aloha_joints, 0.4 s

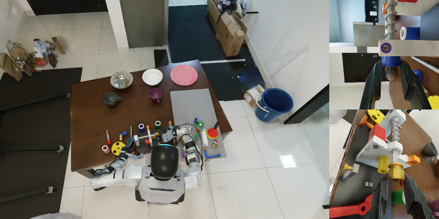R joints -44 -15 17 41 -16 -38 70, 307 52 109, 2 91 -41, 76 25 60, 23. L joints 10 65 -43 -14 29 14 41, 257 211 108, 96 -26 -12, -13 -2 -99, 26. Camera -181 -16 1235, 51 3 -86, 7 -100 0
[0.181, 1.128, -0.755, -0.252, 0.514, 0.242, 0.708, 0.32, -0.768, -0.260, 0.293, 0.711, -0.280, -0.662, 1.215, 0.28]

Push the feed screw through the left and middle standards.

[0.179, 1.130, -0.757, -0.254, 0.515, 0.223, 0.717, 0.17, -0.742, -0.218, 0.316, 0.655, -0.321, -0.608, 1.177, 0.13]
